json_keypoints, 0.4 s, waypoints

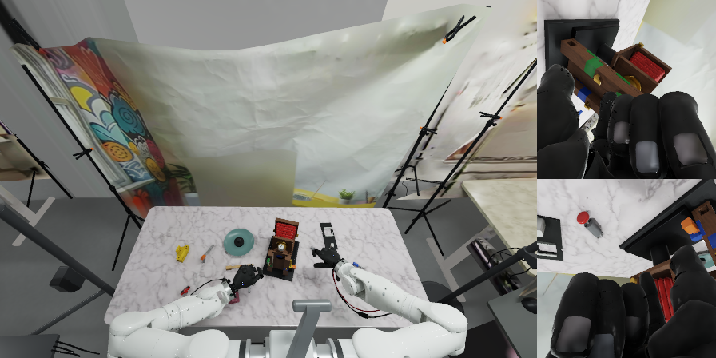R 442 -184 162, 5 74 -67, -100 5 -2, 32, tips 15 -132 210, 29 -161 197, 12 -122 113, 25 -126 115, 25 -115 98. L 381 132 168, 46 -26 -85, 53 -69 49, 44, tips -23 139 195, -11 188 199, -9 130 109, -4 127 98, 8 126 85. Camera -88 66 1320, 69 -1 -73, -1 -100 1
{"right": {"points": [436.2, -273.1, 242.8, 468.4, -185.7, 162.7, 416.0, -183.1, 161.7], "thumb": [15.0, -132.3, 209.6], "index": [28.6, -160.6, 196.5], "middle": [12.3, -121.8, 112.6], "ring": [25.3, -125.7, 114.7], "little": [25.2, -114.6, 97.9]}, "left": {"points": [326.5, 162.7, 269.9, 398.3, 109.9, 183.4, 364.7, 154.2, 152.1], "thumb": [-22.9, 139.1, 194.9], "index": [-11.4, 187.5, 198.9], "middle": [-8.6, 130.3, 109.1], "ring": [-3.9, 126.5, 97.7], "little": [8.5, 126.0, 85.3]}}

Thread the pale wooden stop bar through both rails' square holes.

{"right": {"points": [436.1, -273.1, 242.6, 467.5, -185.7, 162.4, 416.5, -183.1, 161.5], "thumb": [14.5, -131.8, 209.8], "index": [28.4, -161.2, 197.0], "ring": [25.2, -125.7, 114.6], "little": [25.0, -114.6, 97.7]}, "left": {"points": [366.1, 243.7, 248.4, 426.6, 186.5, 156.4, 377.2, 213.8, 128.5]}}
